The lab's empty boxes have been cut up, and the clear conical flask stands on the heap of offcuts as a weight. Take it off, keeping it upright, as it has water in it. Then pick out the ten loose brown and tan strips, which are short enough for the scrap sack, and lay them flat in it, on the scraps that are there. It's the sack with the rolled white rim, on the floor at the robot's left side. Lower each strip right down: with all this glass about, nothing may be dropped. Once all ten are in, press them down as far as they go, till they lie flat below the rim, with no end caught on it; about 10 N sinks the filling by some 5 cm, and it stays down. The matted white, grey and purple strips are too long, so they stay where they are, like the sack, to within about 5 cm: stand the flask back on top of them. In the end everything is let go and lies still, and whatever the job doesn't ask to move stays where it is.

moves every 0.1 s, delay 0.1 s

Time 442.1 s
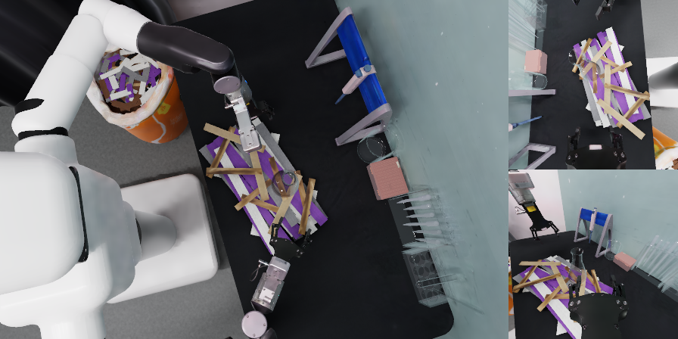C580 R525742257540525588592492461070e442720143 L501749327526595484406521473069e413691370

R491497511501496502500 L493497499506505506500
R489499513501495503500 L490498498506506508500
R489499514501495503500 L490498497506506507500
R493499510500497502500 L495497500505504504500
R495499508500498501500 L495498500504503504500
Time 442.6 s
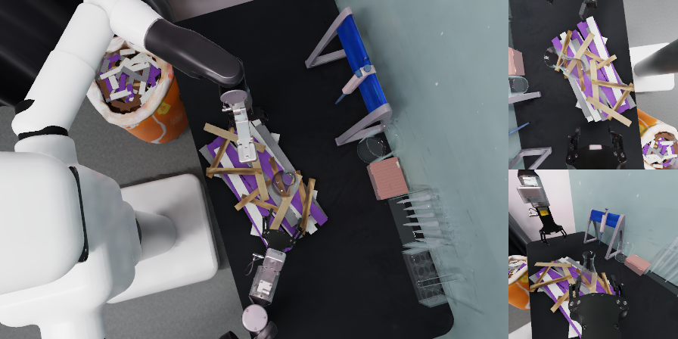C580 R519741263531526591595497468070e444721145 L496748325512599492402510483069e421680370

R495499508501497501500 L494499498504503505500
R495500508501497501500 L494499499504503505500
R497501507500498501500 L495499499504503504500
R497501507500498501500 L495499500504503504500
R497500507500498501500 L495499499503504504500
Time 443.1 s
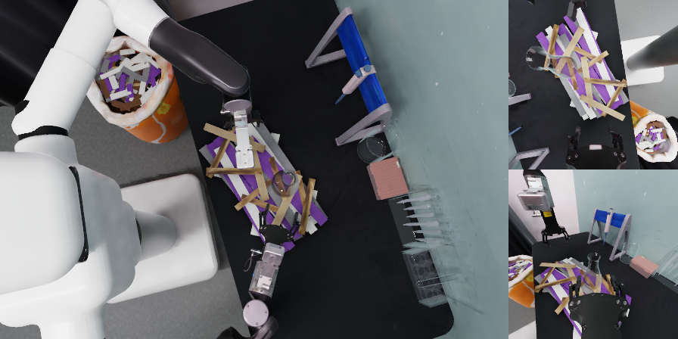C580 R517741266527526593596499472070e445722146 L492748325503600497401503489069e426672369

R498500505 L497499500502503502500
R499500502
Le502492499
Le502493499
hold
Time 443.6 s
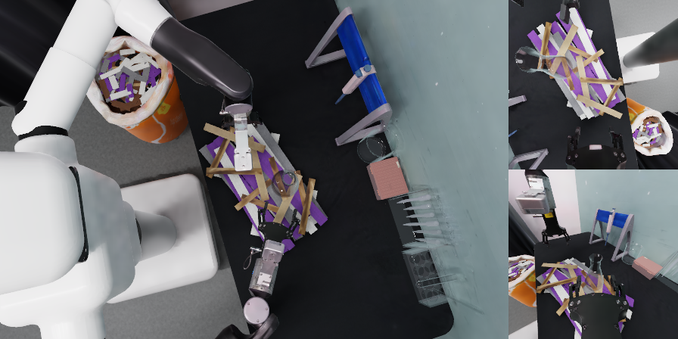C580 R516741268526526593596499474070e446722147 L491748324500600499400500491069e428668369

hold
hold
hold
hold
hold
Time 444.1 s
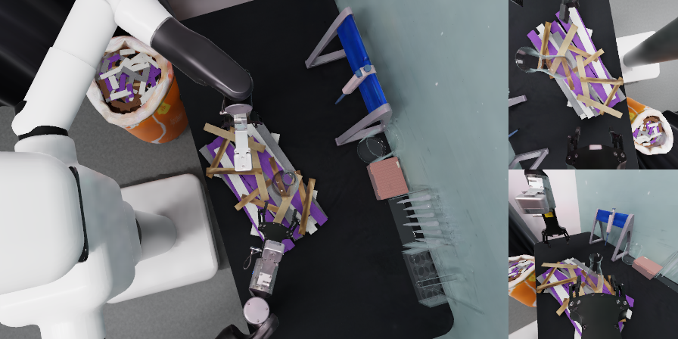C580 R516741268526526593596499474070e446722147 L491748325500600500400500492069e428667368

hold
hold
R504504513 L497502500500508501469
R508507526 L493505501500516501469
R510507534 L491507503501519501478
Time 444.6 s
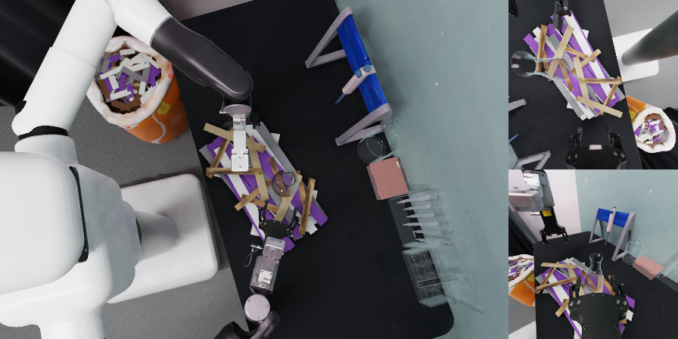C580 R517743271525527593597499474070e447724150 L491749324500600499400500500052e428667368

R511505534 L491507504501519501494e497487500
R511505531 L491506503501519501500e498484500
R510505529 L492505505501519501500
R509504523 L493506503501519500500
R507503519 L492507503501519500500
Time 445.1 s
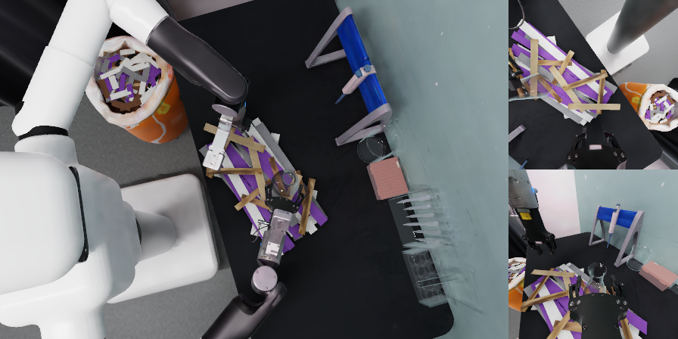C580 R521747286525526593597500474070e453730162 L486752325498600501406498535038e427663369

R505501510501500500460 L491507503501520501500e499486499
R502499504501500500460 L492507503501519501500e501483498
R501499500500500500460 L493506505502519501500
R500499500500500500460 L493507504501520500500
R500499500500500500462 L492508502501519500500
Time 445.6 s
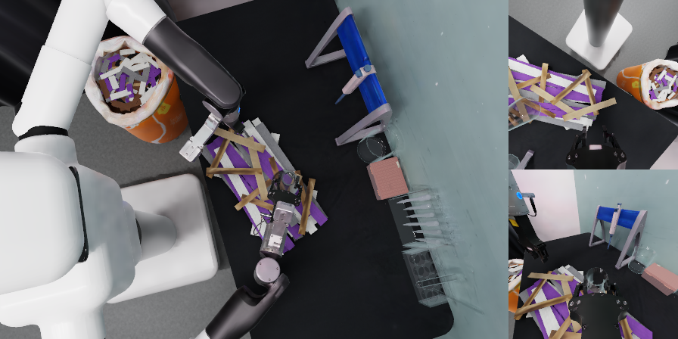C580 R523748289525526593597500474039e455731166 L482756326498600503425496566038e426659368

R500499500500500500462 L492508502501519501500e500491498
R500499500500500500462 L492508502501519501500e501490498
L493507504502519500500
L493507503501520500500
L493508502500520500500
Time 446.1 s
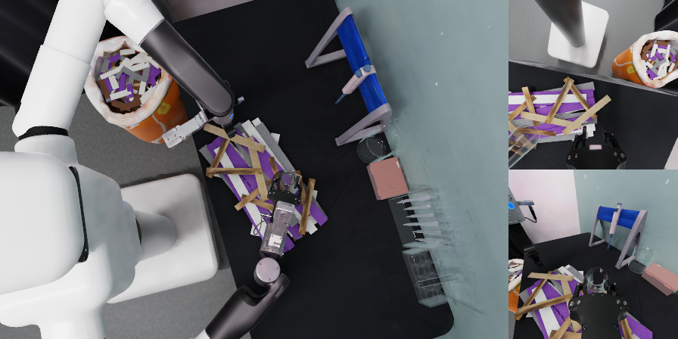C580 R523748289525526593597500474039e455731166 L479759327499600505453495588038e426657368

L493509502501519500500
L492509502501518501500
L492510501501519501500
L493510502501519500500
L492511501501519500500e494513505
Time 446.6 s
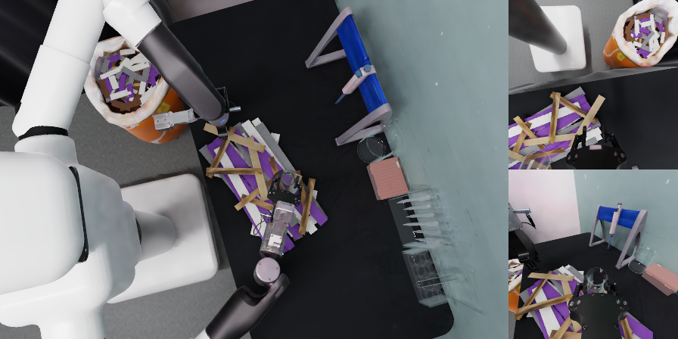C580 R522748289525526593597500474039e455731166 L476763328501600507487493599038e425659369

L493511501501519501500e493515505
L494511499500519501500
L495511500500519500500
L495511501500519500500
L495510501500518500500
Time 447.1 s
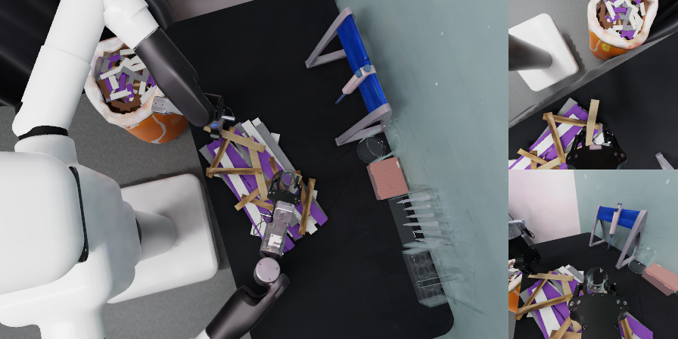C580 R522748289525526593597500474039e455731166 L474769328504600508523491597038e423663370

L497507500500511500500
L497506500500504500500
L499506500
L499508500
L499509500500501500500
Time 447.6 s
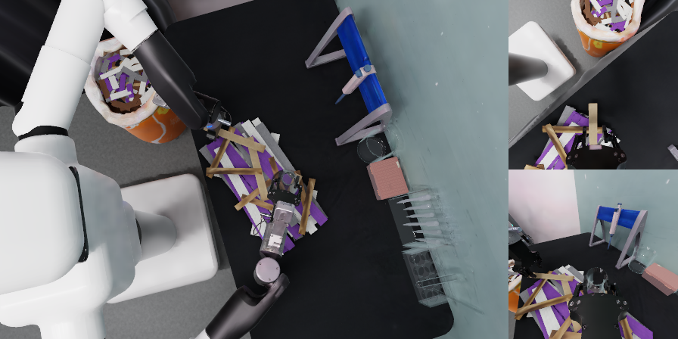C580 R522748289525526593597500474039e455731166 L473772328505600507536491593038e422665370

L499509501
L499506501
L500502501
hold
hold
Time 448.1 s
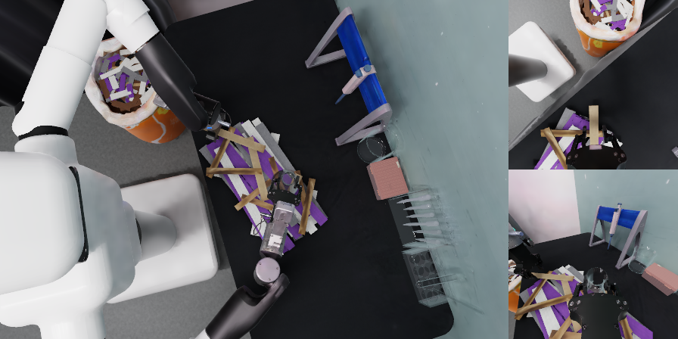C580 R522748289525526593597500474039e455731166 L472774328505600507537491592038e423666370

hold
R500497500 L499509501
R500494500 L498516501500501500500
R501495499 L496513500
R502492499 L497509500
R501490499 L500507501
R501489500 L500507501
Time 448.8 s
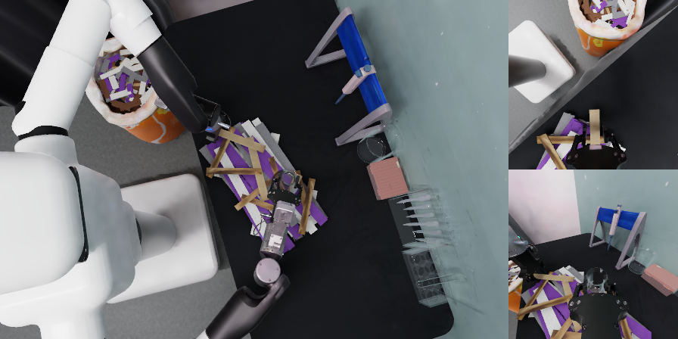C580 R522745289525526593597500474039e455730166 L472779328506600507538491592038e424668370

R501492500 L500505501
R501493500 L499503500
R501492500 L499502500
R501494499 L500502500
R501495499 L500502500500500500462
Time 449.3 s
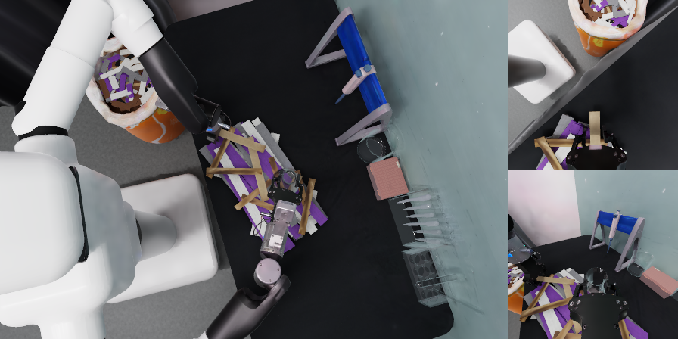C580 R522741289525526593597500474039e456730166 L472781328505600507538491592038e425669370

R500496500 L500502501500500500462
R500496500 L500501500500500500474
L500501500501500500478
L500501500501500500478e498505501
L499501500500500500478e497504501
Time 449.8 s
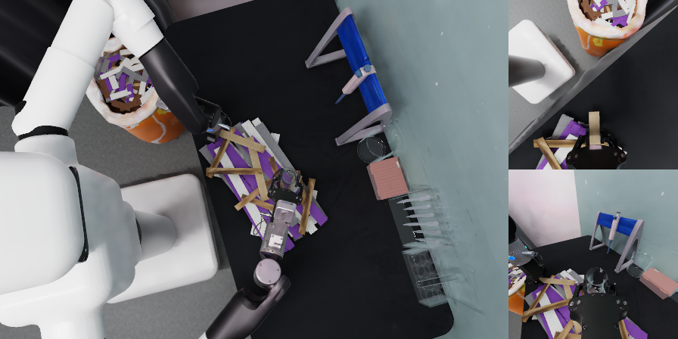C580 R522740289525526593597500474039e456729165 L472781328506600508538491592023e425669369

hold
hold
hold
hold
R503500492 L492488506
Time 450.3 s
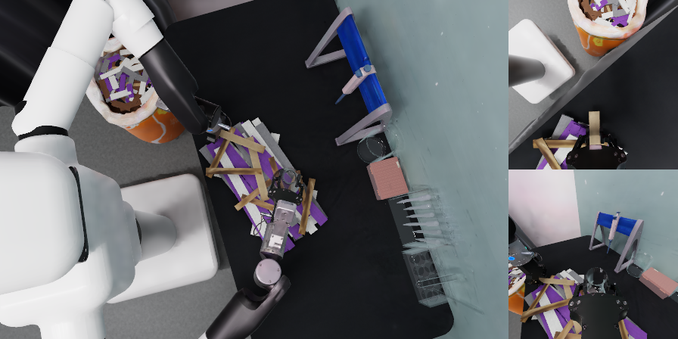C580 R522740289525526593597500474039e456729165 L472781328506600507538491592023e424670370

R505499484 L484476511500499500490
R507499479500501500490 L484469514
R503500487 L492480508
R503500485500502500490 L487489511499498499490
R504500481500503500490 L477492517499497500490
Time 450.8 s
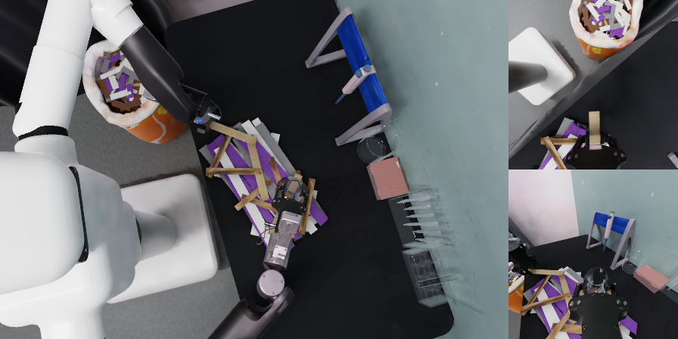C580 R525739282526526593596500473039e455728161 L465772333505600507537491592023e411667373

R507501476500504500490 L471492521499496500490
R506501476500503500490 L472494520499497500490
R506501476500503500490 L472497520499497500490
R506501476500504500490 L471499521499496500490
R506501476500504500490 L470500521498496500490
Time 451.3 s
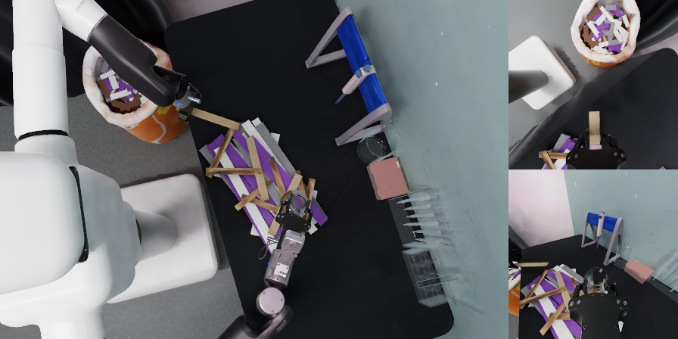C580 R529738271532525591594500467039e452725154 L451770343503600507534493594023e389669374

R506502475499503500490 L471502520498496500490
R507502475499503501490 L471502520499495500490
R506502476500503501490 L470503520499496500490
R506502476500504500490 L470504521499496500490e467489486
R505503476500504500490 L469505521499496500490e474481487
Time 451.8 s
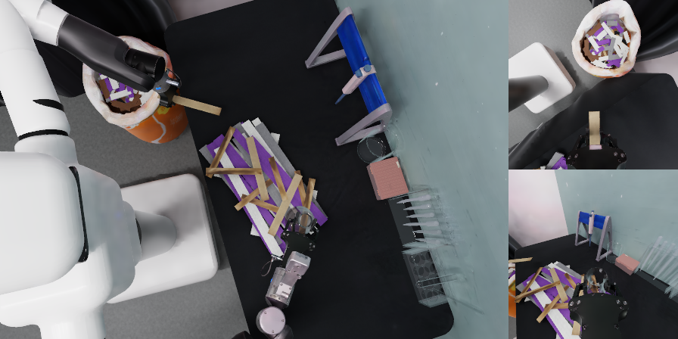C580 R532738260538526589592500461039e448722148 L436772353503600504528495596023e367672368

R506503476500503500490 L467507523500497501490
R506503476499503500490 L466508523500496502490
R507503475499504500490 L468508522500496501490
R506503475500504500490 L469508523499496501490
R506504476500504500490 L469509523499496501490e495477493
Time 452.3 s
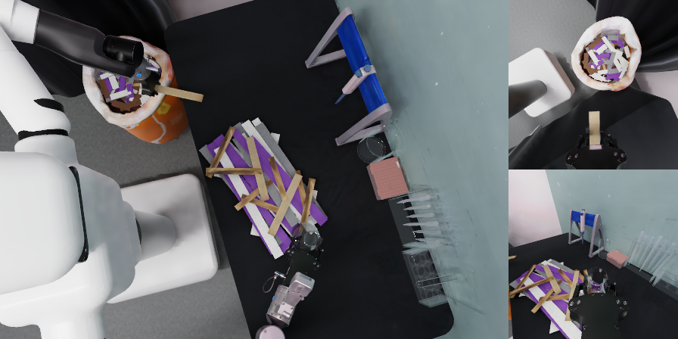C580 R536738248543525586589500455039e444719143 L421775363502600503523497597023e356664362

R506505476499504501490 L470509524500497501490e499476496
R507505475499503501490 L467510522500497502490
R508504475500504500490 L467511522500497501490
R507505475500504500490 L469512522500497501490
R506506475500504501490 L469513522500497501490e508487503
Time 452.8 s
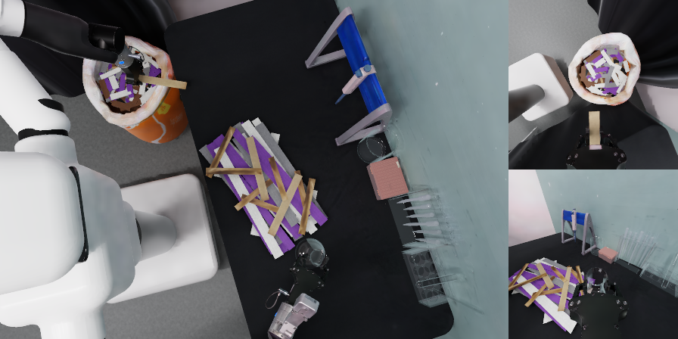C580 R540739236549525584586500450039e440715138 L406780374502600501518498598023e355657359

R506506474499503501490 L470514521499497501490e512488506
R506505475499503500490 L468514521499497502490
R507505475499504500490 L470516520499497501490
R507506476500504501490 L472517519499497501490
R506507476500504501490 L473518519499497501490e516502511
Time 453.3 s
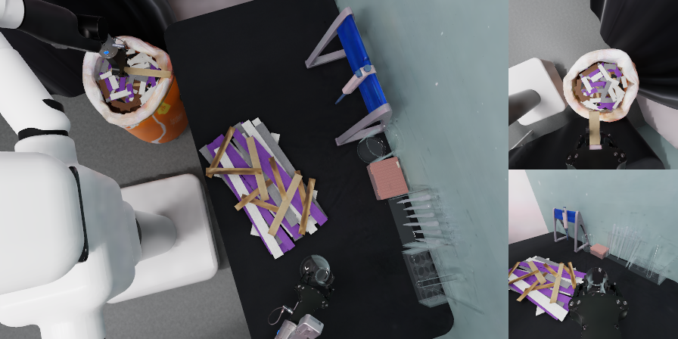C580 R543740225554526580583500444039e438712135 L392788384501600500513500599023e358654361

R506507475500504500490 L475520519500497501490e519505513
R506508475500503500490 L472522518500498501490
R506509475499503500490 L473522517499498501490
R506509476499504500490 L476525516
R506509476500504501490 L480527515500499501490
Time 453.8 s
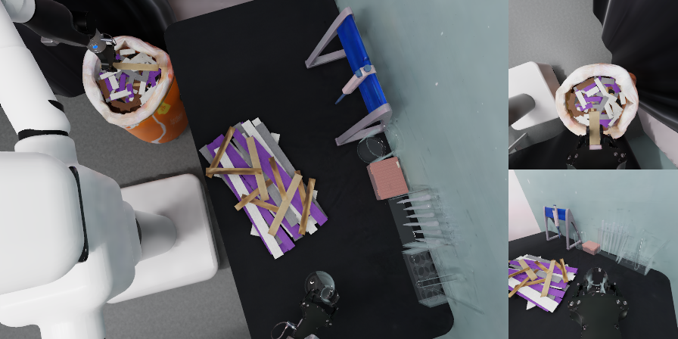C580 R547743213559525577579500439039e435710133 L379798392500600498507502600023e366659367

R506510477500504501490 L481528514
R506512478 L483530513e539530515
R505514480 L486533511e541537512
R506515480 L484536506
R504513487 L486534503
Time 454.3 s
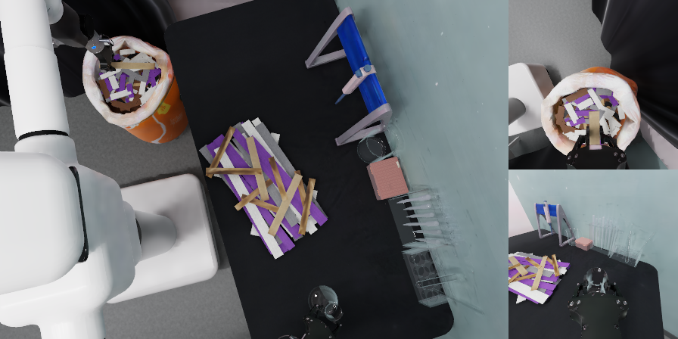C580 R550748202562526574577500436039e435710133 L372813399501600499505501600023e381673373

R502510493 L491529501
R500508498 L495524500
R500507498 L496519499
R500506499 L497516499e498518495
R500505499 L499513499e495514495
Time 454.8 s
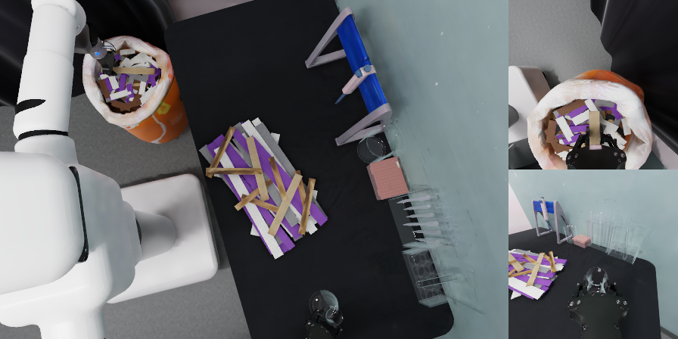C580 R551752199562526574576500436039e435711134 L368825400500600499506501600023e389688372

R500503500 L500507500
R499502500 L499506499
L501507500
L502508499
L503508499
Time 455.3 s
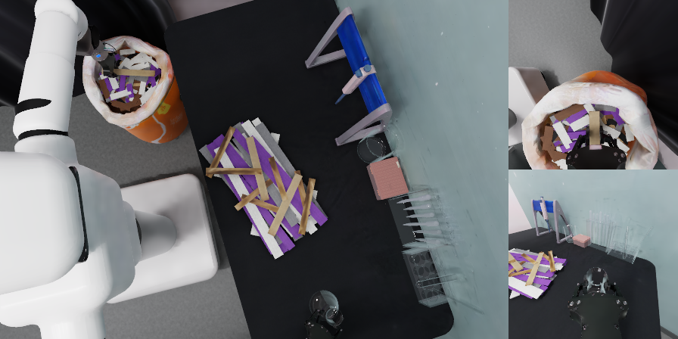C580 R551753199562526574576500436039e436712135 L367829400499600499506501600023e388693371

L502508499
L502506498
L502503499
L502501500
L503501500
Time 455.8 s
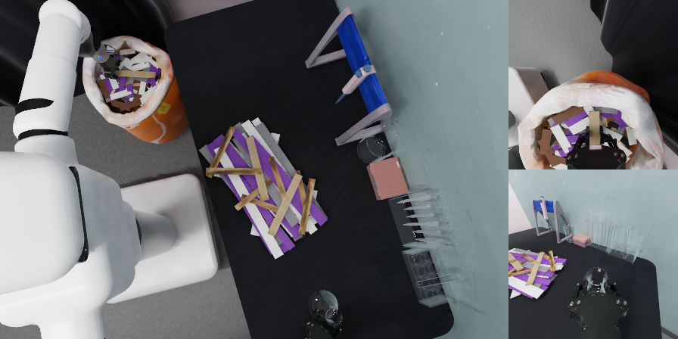C580 R551753199562526574577500436039e435712135 L367831400499600499507501600023e389696370

L503501499
L503501499
L502500499
hold
hold
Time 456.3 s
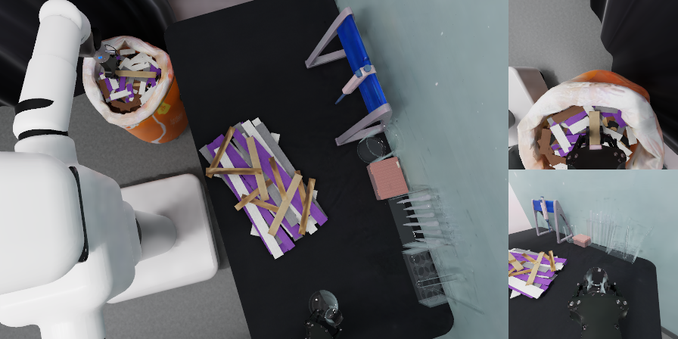C580 R551753199562526574577500436039e435712135 L368832400499600499507501600023e389696370

hold
hold
L500500500500499500514
L500500500500499500508
L500500500500500500506
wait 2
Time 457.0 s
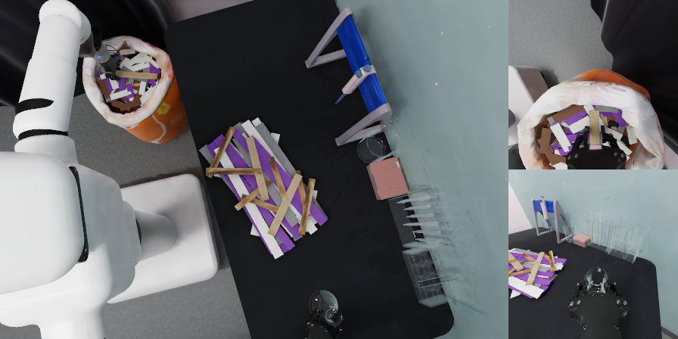C580 R551753199562526574577500436039e435712135 L368832400500600499506501600030e388694370

hold
L504476500
L509452500
L521441501
L532445496500498498500
L544451488500498496500
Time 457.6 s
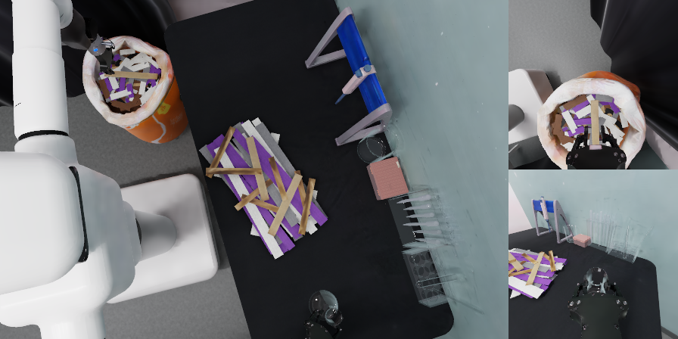C580 R551753199562526574577500436039e435712135 L371814399497600498507502600030e383676373

L547455486501498496500
L549460480501499496500
L550463478501500497500
L543471478
L536478481
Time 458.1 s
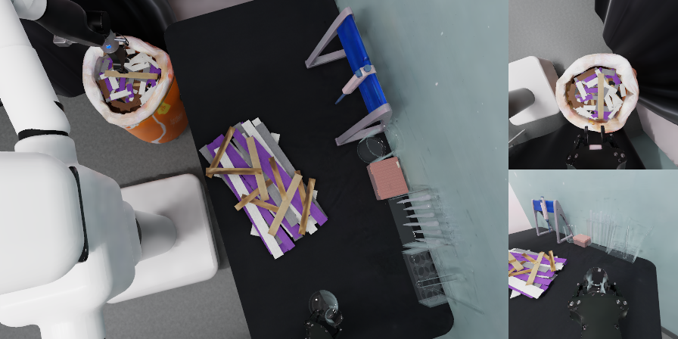C580 R551753199562526574577500436039e435712135 L392794390499600499506501600030e369657368

L530482482500500498500e498489497
L531483481e500491498
L527485479
L527486478
L529486478500500498500
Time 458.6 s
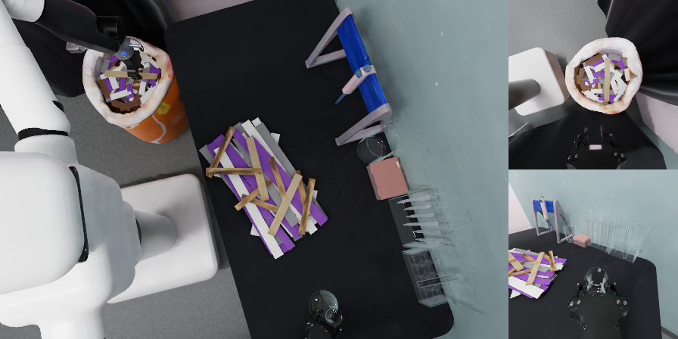C580 R551753199562526574577500436039e435712135 L406786380501600499505501600030e367653366

L531487477
L530487477
L530488476
L531490475500500498500
L530490475
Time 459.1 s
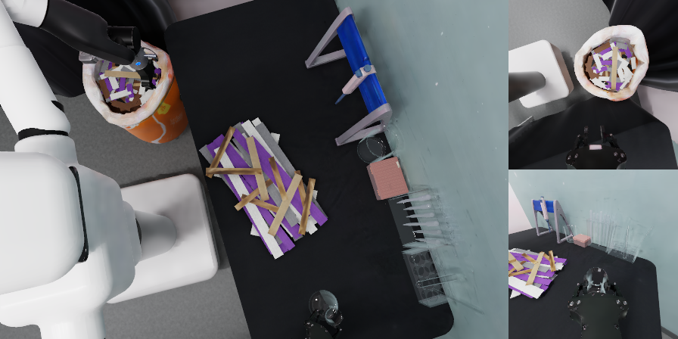C580 R551753199562526574577500436039e435712135 L420779369502600500504500600030e367654367

L530491474
L530491474
L530491473
L530492473501501498500
L530493473
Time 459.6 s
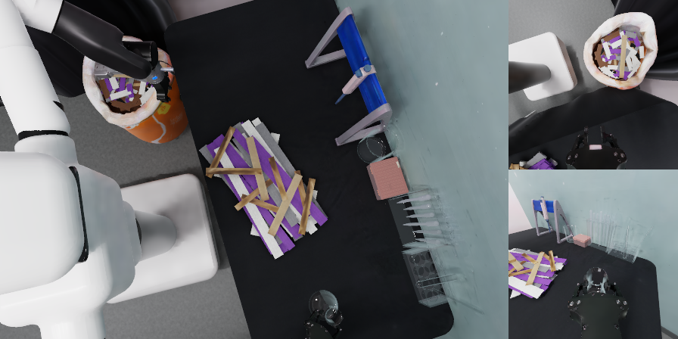C580 R551753199562526574577500436039e435712135 L433775357503600500503500600030e372661369

L529493471
L529494472
L529494472
L529495472
L529495471
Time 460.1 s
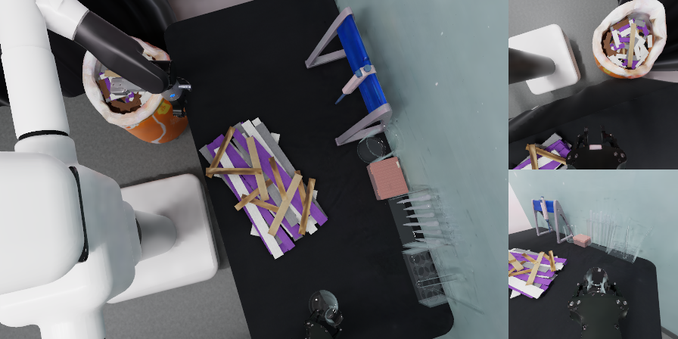C580 R551753199562526574577500436039e435712135 L446772344503600501503499600030e382670373

L529496471500501498500
L529496472
L528497471
L529498471
L529498471e534524495
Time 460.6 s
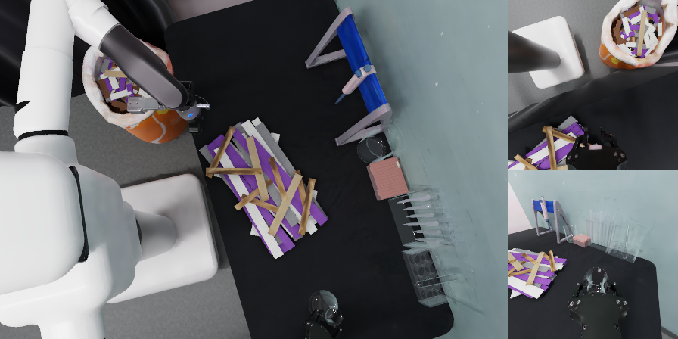C580 R551753199562526574577500436039e435712135 L459771331504600501504498600030e397680374

L528498471500500499500e534522493
L527501470
L526501470
L527501471500500499500
L527502471e539502487
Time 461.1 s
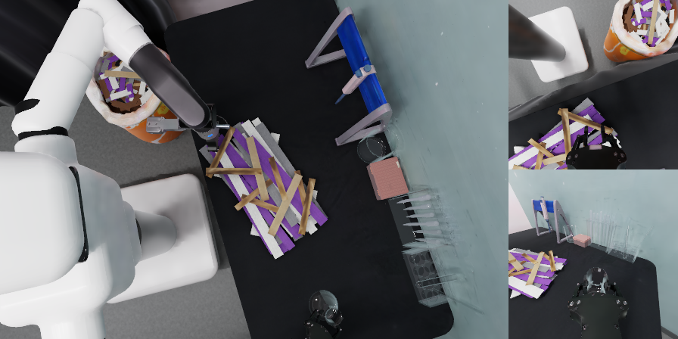C580 R551753199562526574577500436039e435712135 L472770317505600502503498600030e415689370

L526503471e540497486
L526504475
L523505477
L518505481
L515504484e524488489
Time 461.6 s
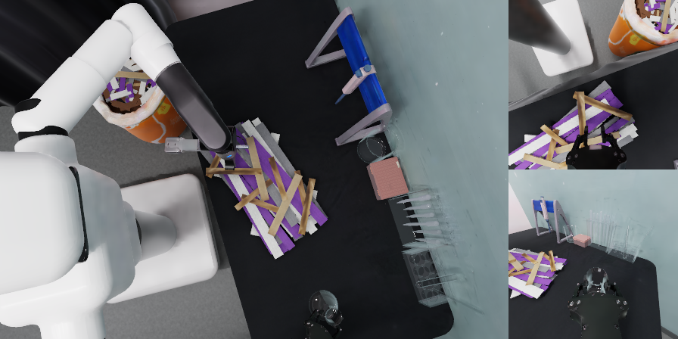C580 R551753199562526574577500436039e435712135 L484772305506600502504498600030e432690363

L512503488e522483492
L511502494
L509503494
L506503494e512489494
L505503494e513484494
